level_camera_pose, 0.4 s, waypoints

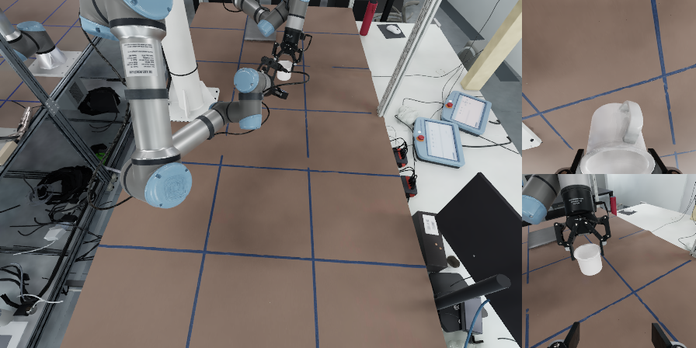R 67 734 954, 37 62 69, 84 10 -54, 88. L 117 780 1170, -20 87 -45, 91 0 -41, 78. Camera 994, 1 82 58, 100 -1 0
R517684488537562569584510446088 L529695543480587455591500459078

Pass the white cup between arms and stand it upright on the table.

R522690519532551580592502462088 L530695538481587454593501464037
